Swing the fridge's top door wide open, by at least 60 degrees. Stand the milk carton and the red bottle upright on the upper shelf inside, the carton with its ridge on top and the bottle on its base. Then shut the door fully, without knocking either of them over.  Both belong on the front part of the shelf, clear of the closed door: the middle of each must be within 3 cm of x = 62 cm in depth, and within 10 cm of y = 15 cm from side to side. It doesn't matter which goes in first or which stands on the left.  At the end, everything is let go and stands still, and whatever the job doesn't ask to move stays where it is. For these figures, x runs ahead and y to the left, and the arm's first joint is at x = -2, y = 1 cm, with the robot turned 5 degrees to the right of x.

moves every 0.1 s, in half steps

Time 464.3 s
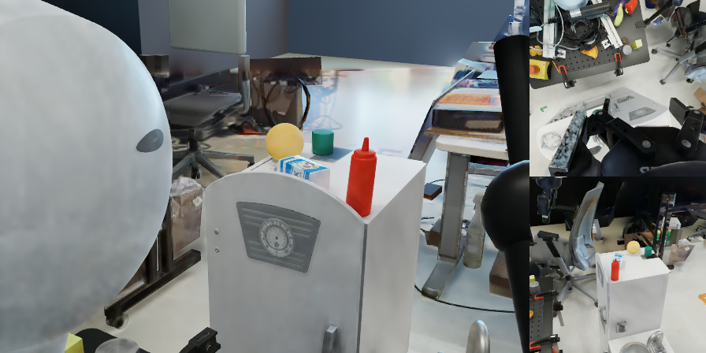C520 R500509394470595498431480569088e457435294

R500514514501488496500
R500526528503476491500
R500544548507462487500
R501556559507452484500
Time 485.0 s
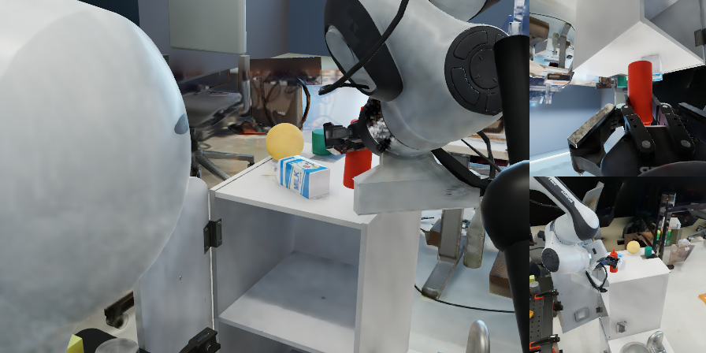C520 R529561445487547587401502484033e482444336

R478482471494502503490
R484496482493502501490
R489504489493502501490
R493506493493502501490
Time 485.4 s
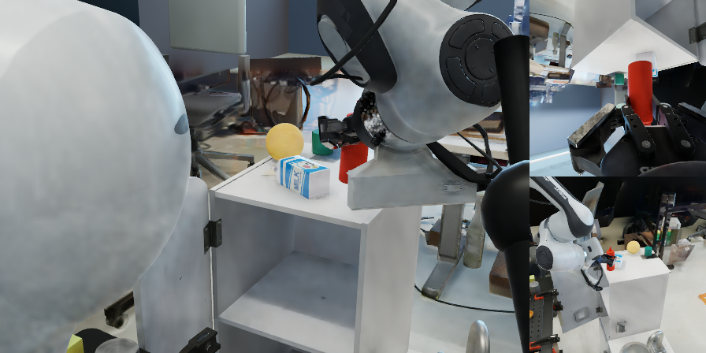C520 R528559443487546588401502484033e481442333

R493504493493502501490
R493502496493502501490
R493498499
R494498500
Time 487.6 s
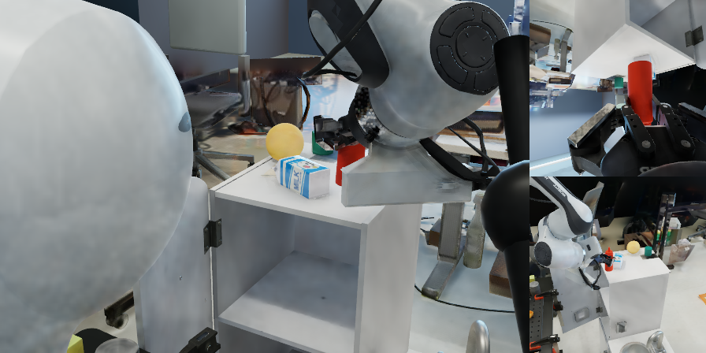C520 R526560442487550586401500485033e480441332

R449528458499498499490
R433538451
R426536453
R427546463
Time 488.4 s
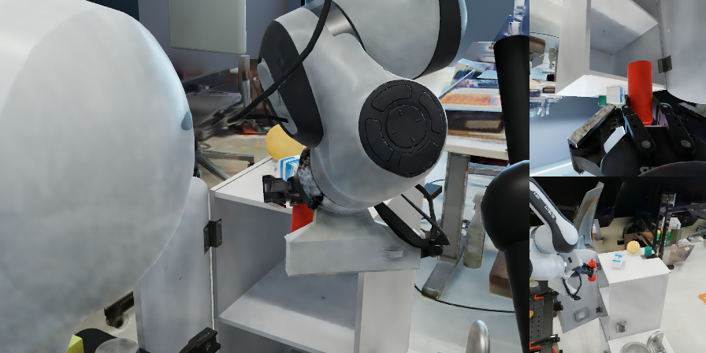C520 R511576431486552584401499484033e479442334

R470572513507498499490
R469580517507498499490
R472592526506498497490e509556596
R478600534506498497490e504566607
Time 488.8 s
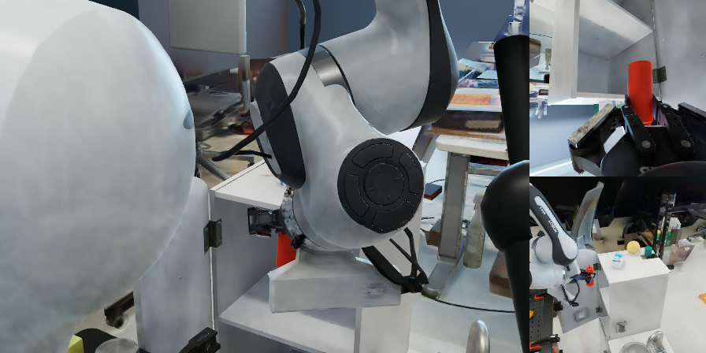C520 R507584431485551585401498483033e482446341

R483596543504498496490
R491596555504498496490
R496596564504498496490
R499596569506498494490
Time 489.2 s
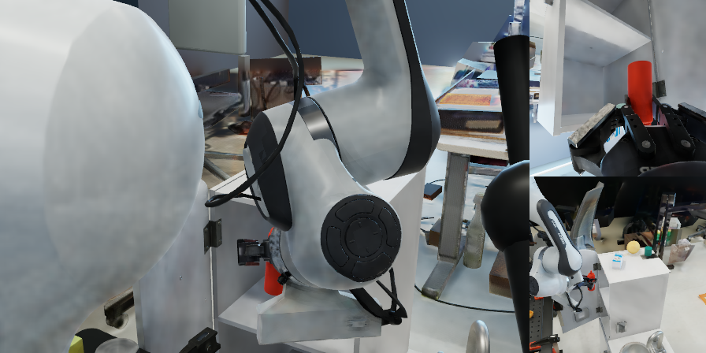C520 R503598436483550585402497482033e481455355

R502578558506498494490e466580592
R499572566504498493490e453582588
R494568575503500494490
R488566589
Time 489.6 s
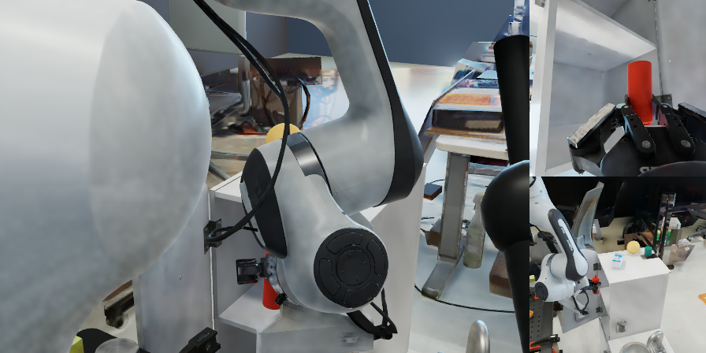C520 R502607444482549585402499480033e477465366

R491552575e444572563
R491550578e437572559
R487548582500504497490
R480548595
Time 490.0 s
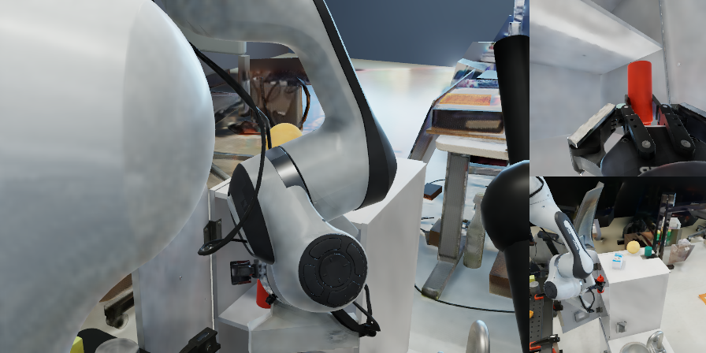C520 R499613454483549586402499481033e471473373

R482542578
R485546578497506497490e437568539
R488546575497508497490e437568536
R485546575497508497490
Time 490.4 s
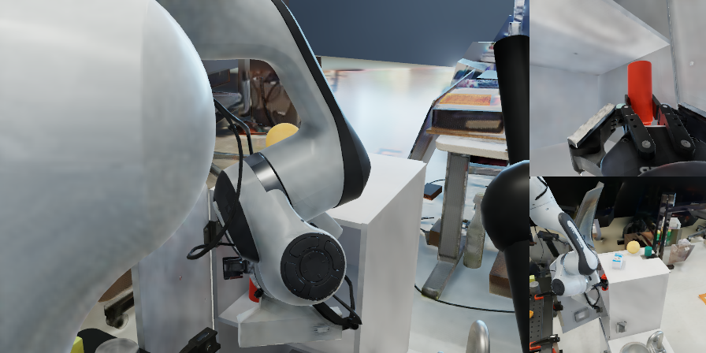C520 R497616463484548586402499482033e465479376

R484542565497506497490
R491544552497506497490
R499542541499506496490e465558522
R503540534500506497490e466556520
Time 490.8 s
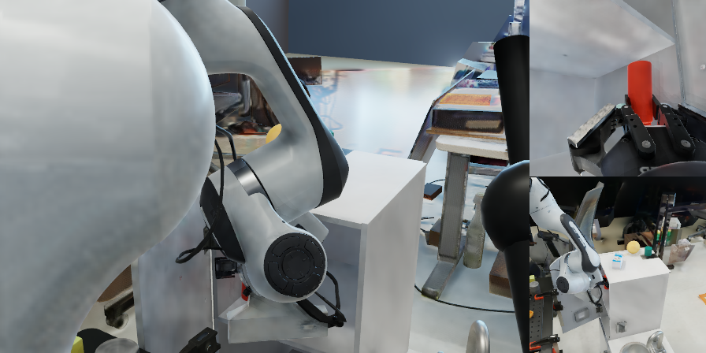C520 R494621470485549586401499483033e460485380

R502536527
R500534523
R500532520
R503530517
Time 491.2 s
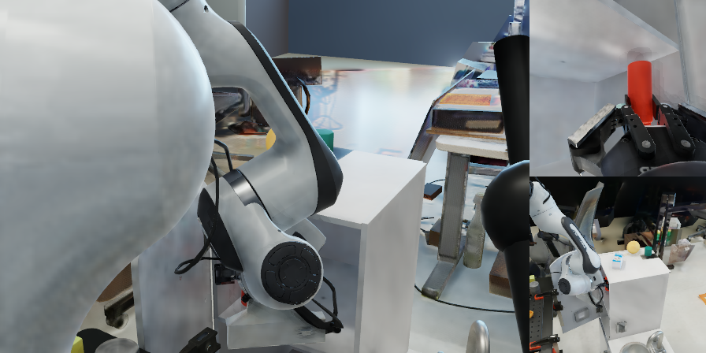C520 R493625472485549586401499484033e458490381

R503530514
R502530513
R502524513e479534507
R500518511e479528507
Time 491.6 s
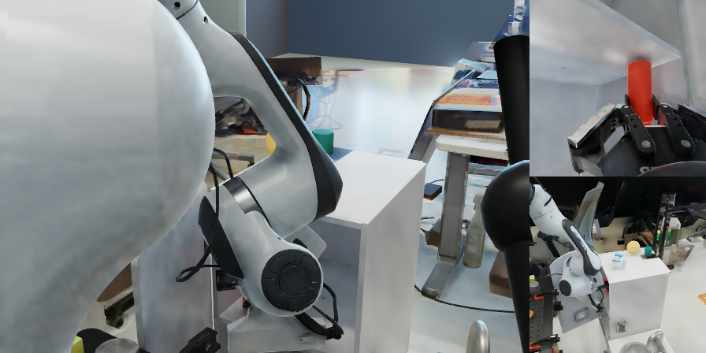C520 R494627472486550586401499484033e458492382

R499512513
R497508511
R499508513
R500506511
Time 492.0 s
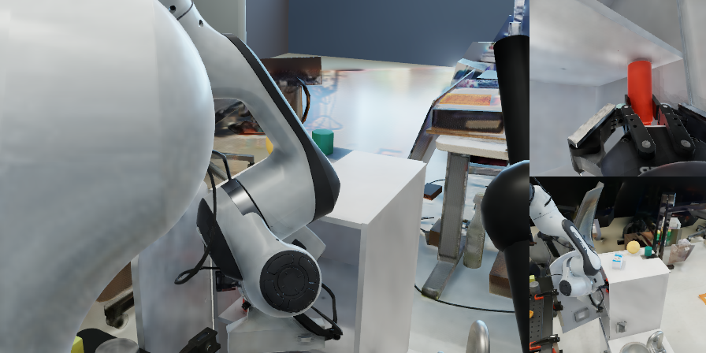C520 R494628473486550586401499484033e457493382

R500508508
R499508504
R499506501
R499506499
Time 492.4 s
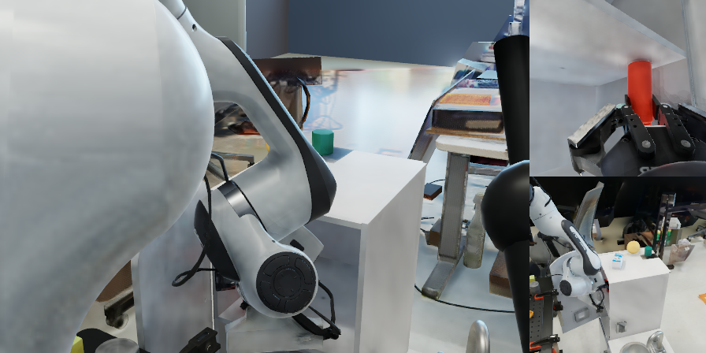C520 R494628474487549586401500485033e455494382

R500506497
R500506497
R500506497
R500506497500500500525
R500504497500500500526
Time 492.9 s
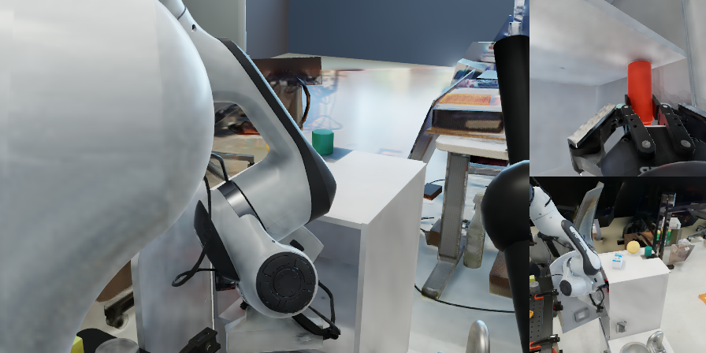C520 R494628474487549586401500485036e455495382

R500504497500500500525
R500502497500500500519
R500494503503500500511
R497488506
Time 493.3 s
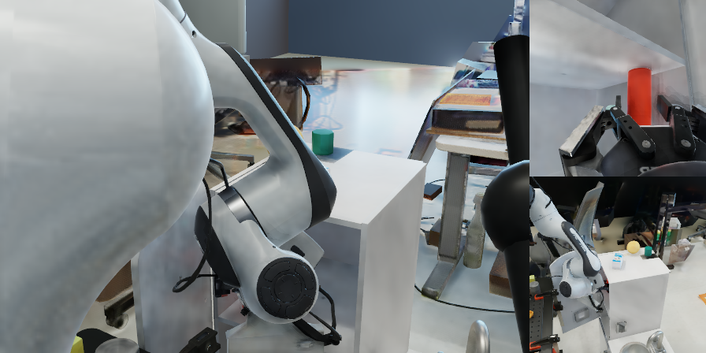C520 R494630473487550586401500485058e455496383

R497488506
R497490503
R500492500
R499492499
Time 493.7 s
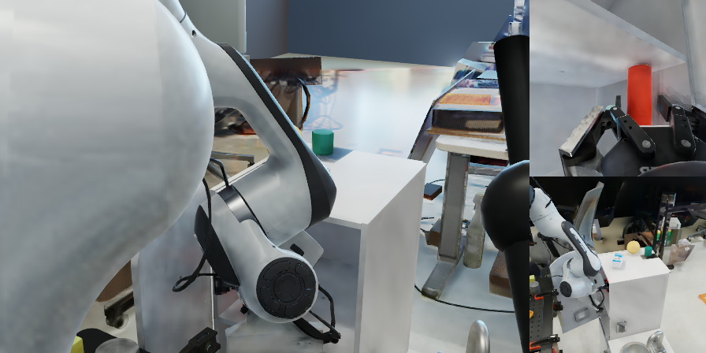C520 R494629474487549586401500485058e455496383

R500494497
R500494497
R500494497
R501484482497500500500
R502474463496500499500
R502458435486500497500
R498444411476498496500
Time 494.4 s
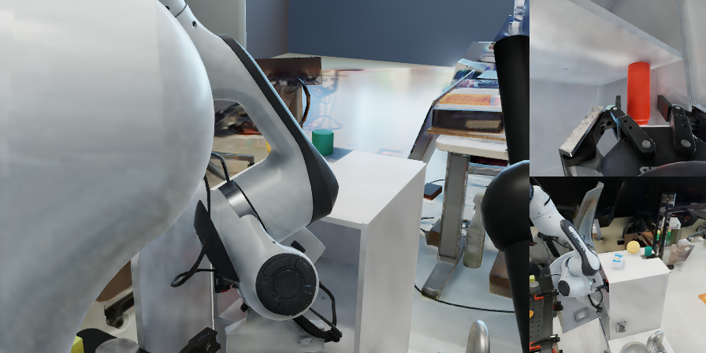C520 R494627471488550586401500486058e455491381

R490430393462498493500
R483418380450500493500e458364431
R476408381446502495500e460360418
R473402384443502495500
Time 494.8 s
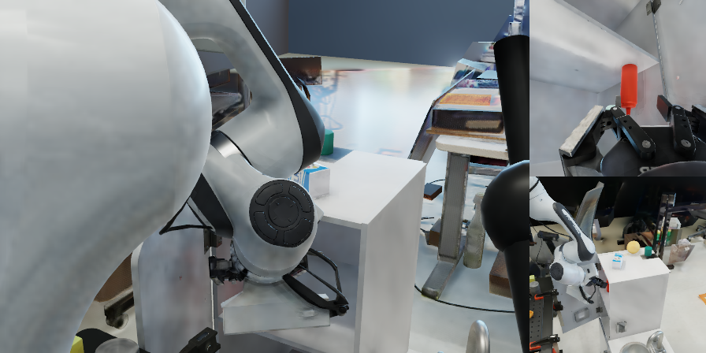C520 R494619458489566575401501484059e452478375

R475398391443502495500
R485394398445502494500
R495392417450502493500
R499392429456500493500
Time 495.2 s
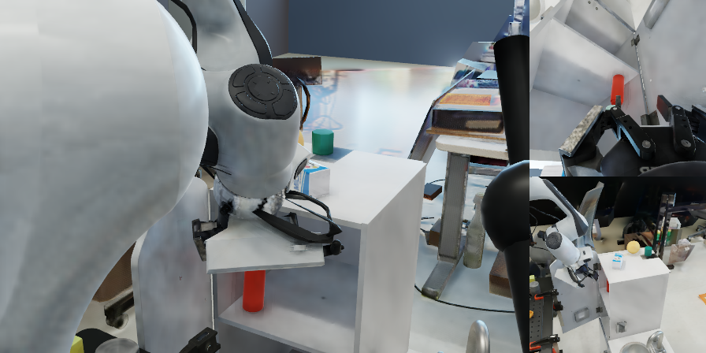C520 R490604443491586550402500482059e451460362

R502402449462500493507
R507410462465500493507
R512416476467500493510
R515420484467498490500
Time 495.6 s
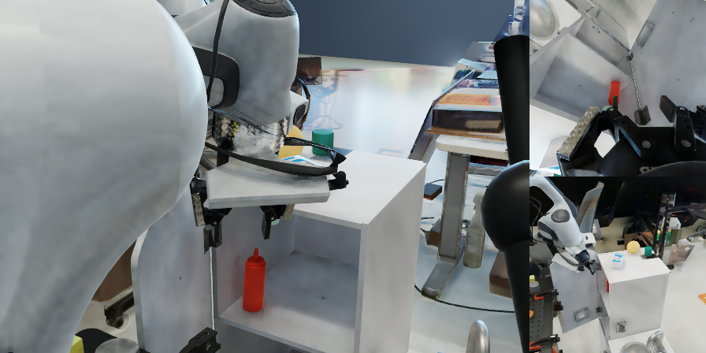C520 R491592439492594532402499478068e454451352

R523416500465496488510
R526414514460492489506
R534418534459490488508
R547420555457486486500
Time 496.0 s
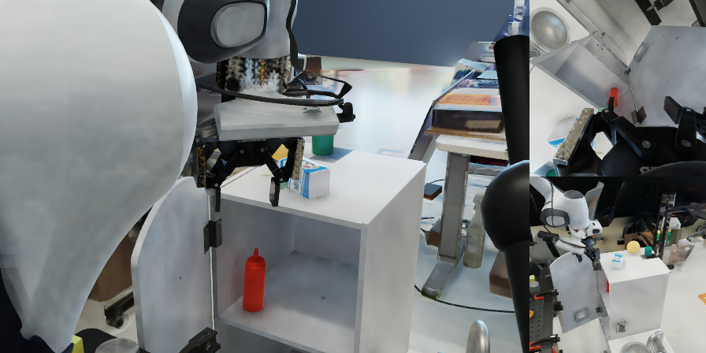C520 R492581438493599512405497470078e453448347

R559430574457484481500
R570440588456480474500
R576458597454478469500e481596613
R579472597457478466500e491608620
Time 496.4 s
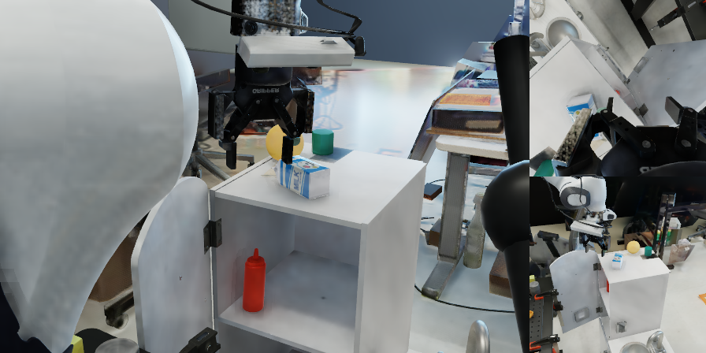C520 R497571445496600495408494460079e451452353

R569488581467484471500
R562496574470486473500
R553496566476488476500
R547492563477488478500
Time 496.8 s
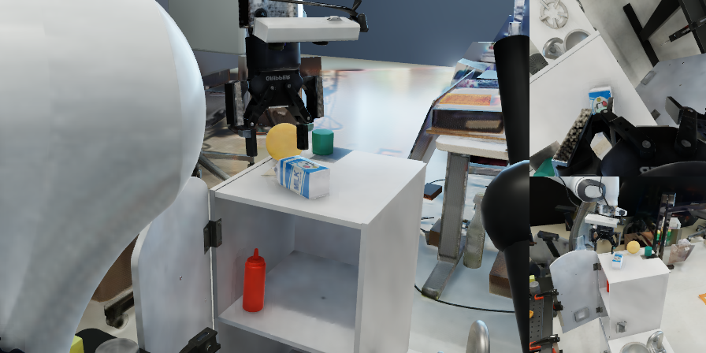C520 R504568454507598479412496452079e452463365

R543492559481488479500
R537492551486490483500
R534494545487490485500
R532494539489490486500
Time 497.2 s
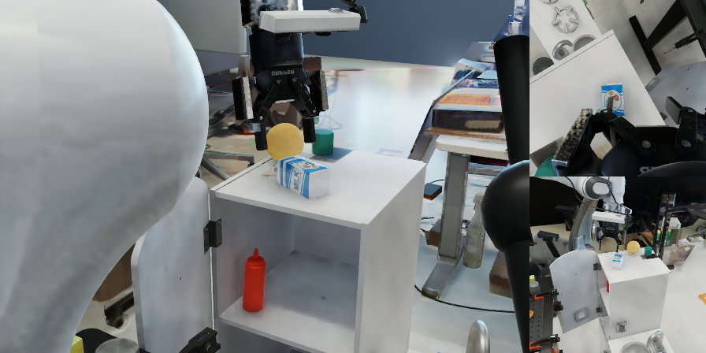C520 R507568458512596474414496448079e453469370

R530494538490490485500
R527494538490492485500
R526496537490492485500
R523496534491494486500
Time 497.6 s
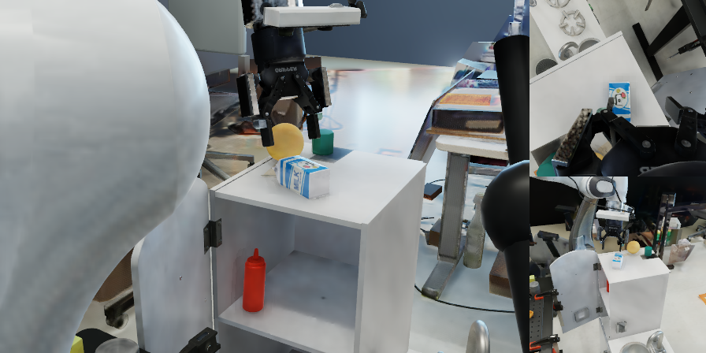C520 R509567461516594470417496445079e454474373

R522498529494494489500
R519500524496496490500
R516498521497498492500
R513498518498498490500
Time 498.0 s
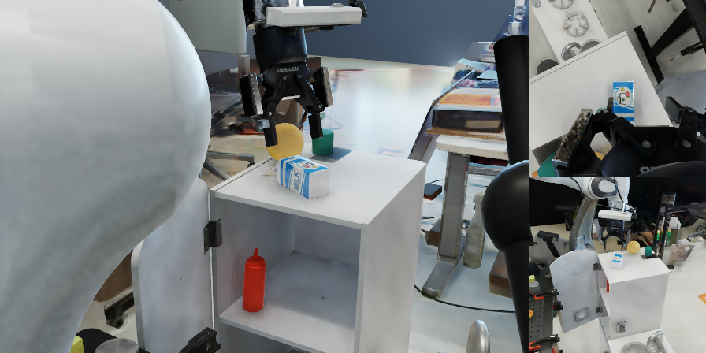C520 R511567462517593469418497443079e455476375

R511496517498500490500
R507498515500500492500
R503498514500502494500
R502498510
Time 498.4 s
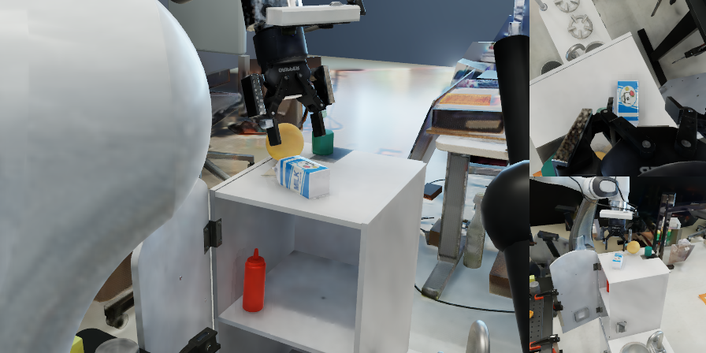C520 R512567464521593468418499442079e455478376

R500498506
hold
hold
hold
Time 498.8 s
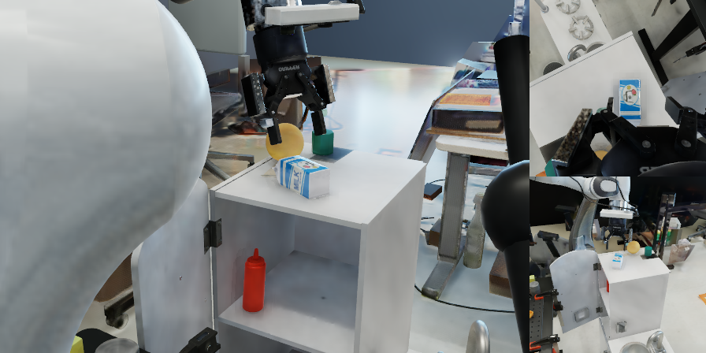C520 R512567464521592468418500443079e455479376

hold
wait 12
R503518503493500496500
R506538508484500490500
R510556513481500487500
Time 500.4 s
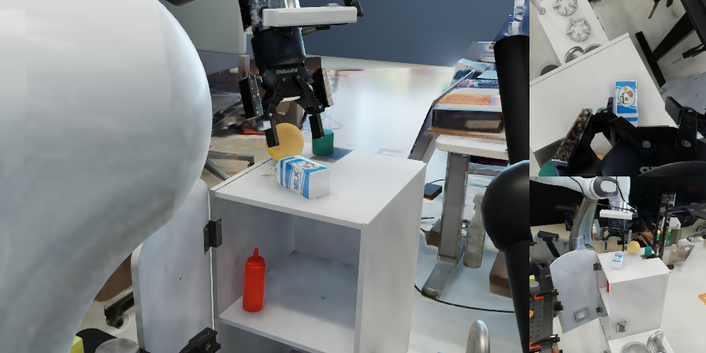C520 R511568463521591465417497444079e456481377

R517564522486500486500
R520566525489498486500
R519556524490498487500
R516536521493498490500
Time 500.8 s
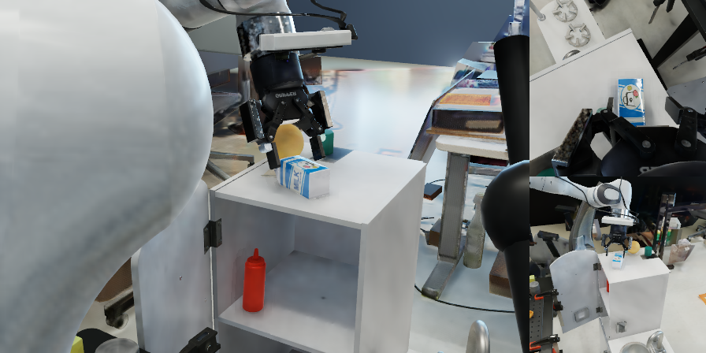C520 R512576464524588460417497444079e457489381

R513526521497498492500
R510522518499498493500
R509522517
R507524515
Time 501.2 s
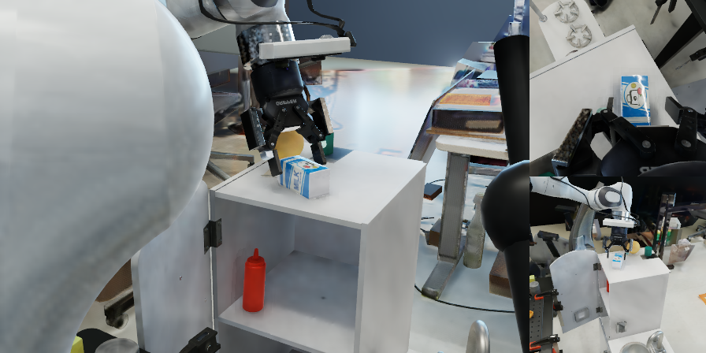C520 R513579465526587458417498444079e458492382

R506526514
R507528513
R507524513
R507518515
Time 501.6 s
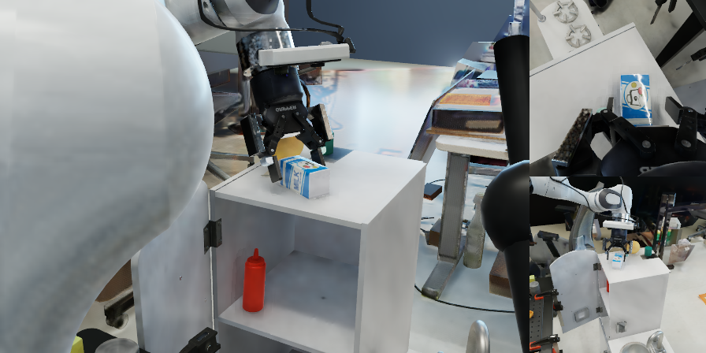C520 R513581464526587457417498444079e459494382

R507514515
R507512518
R506512517
R507512515
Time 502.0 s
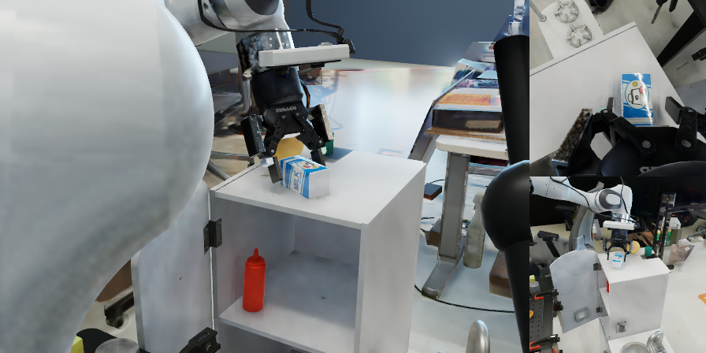C520 R513582465526587458417498444079e459494383

R506512514
R504510510
R503504506
R501500504
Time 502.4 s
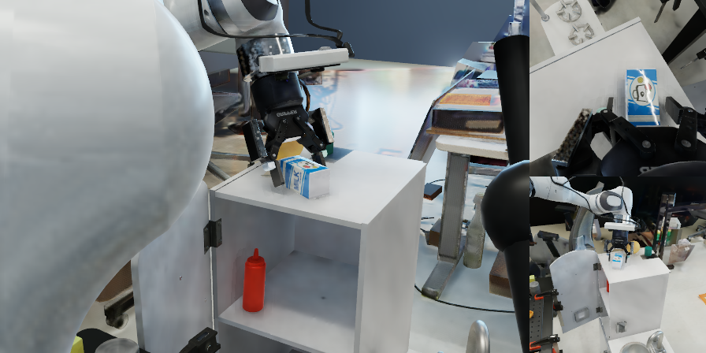C520 R514584466528586458417500444079e460497383

hold
R499496499
R499496496
R499498496
R499498496
R499498496
R499498496
R499498496
R499498496
R499498496
R499498496
hold
R497498497
R497498497
R497498497
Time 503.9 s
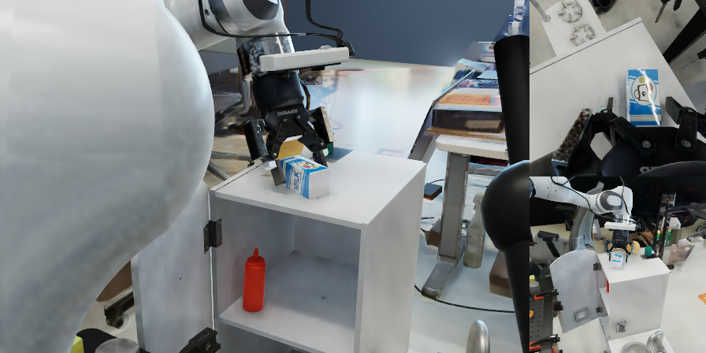C520 R514583467528586458417500444079e460497383

R497498497499500501460
R497498497499500501460
R499500499500500500460
R499500501500500500460
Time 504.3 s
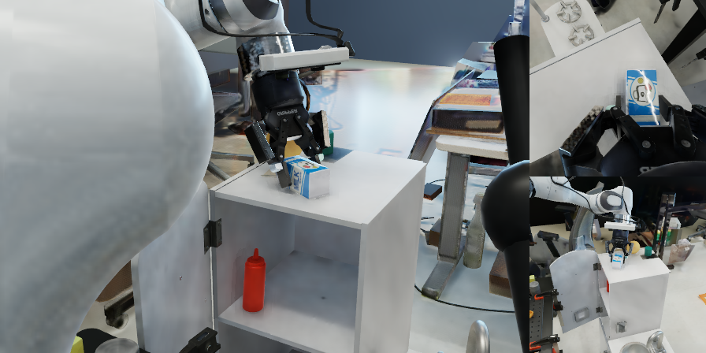C520 R514583466528586458417499444054e460497383

R499500501500500500460
R499500501500500500460
R499500501500500500460
R500500500500500500463
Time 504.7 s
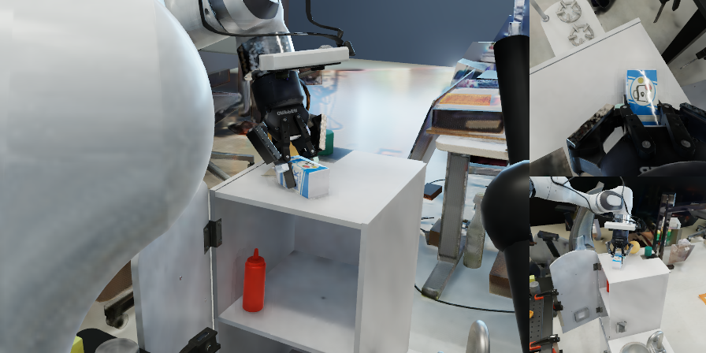C520 R514583466528586458417499444036e460497383

R500500500500500500463
R500500500500500500463
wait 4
R499484499503502503490
R497466497509504506490
R493448487517508511490
R488434477526510517490
